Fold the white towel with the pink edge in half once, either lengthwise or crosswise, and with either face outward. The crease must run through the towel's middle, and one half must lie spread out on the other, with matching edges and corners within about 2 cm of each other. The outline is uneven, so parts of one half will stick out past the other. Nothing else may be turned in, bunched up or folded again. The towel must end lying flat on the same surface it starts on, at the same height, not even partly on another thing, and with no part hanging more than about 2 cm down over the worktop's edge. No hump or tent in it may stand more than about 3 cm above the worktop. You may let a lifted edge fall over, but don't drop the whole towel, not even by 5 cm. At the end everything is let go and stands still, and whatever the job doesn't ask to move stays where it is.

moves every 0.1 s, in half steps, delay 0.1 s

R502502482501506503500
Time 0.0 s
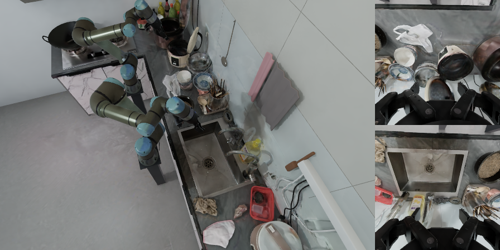C562 R521761391546588516468500595088 L460759585547587513470502595088

R506504464503512503500
R511508428504524506500
R516510408506530506500
R519516378507540511500
R519520365509544511500
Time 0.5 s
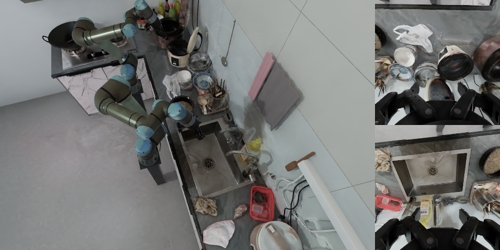C562 R523763378544589511483496598088 L460759585547587513470502595088

R521524355508548513500
R521526355509548511500
R522530356508548513500
R521534355509548511500
R522536356509548511500
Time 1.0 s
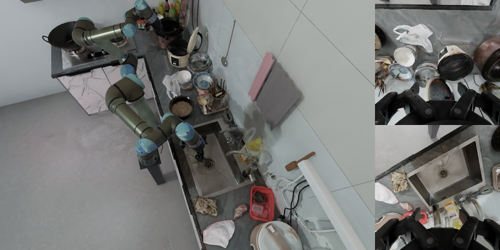C562 R528770342537593502524489596088 L460759585547587513470502595088

R522540358509548511500
R521544360508548513500
R521548361508548513500
R521552361509548511500
R522556362509548511500
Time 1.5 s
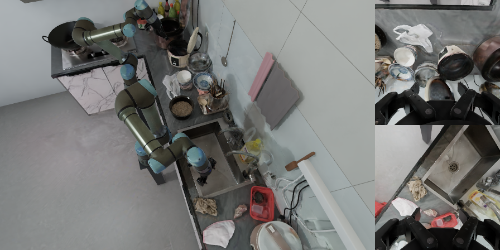C562 R532779314528596496556487582088 L460759585547587513470502595088

R521560366509548511500
R521564368508548513500
R519570372508548513500
R519574372508548513500
R520580376509548511500
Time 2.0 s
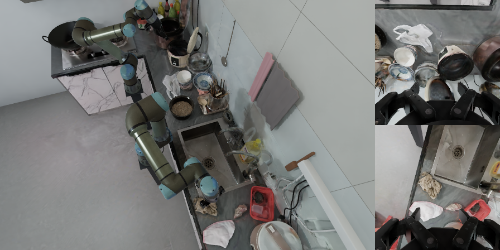C562 R537794284517598494584489554088 L460759585547587513470502595088

R519584378509548511500
R519590386509546511500
R517592390506546513500
R516586406507542511500
R514578418505538510500
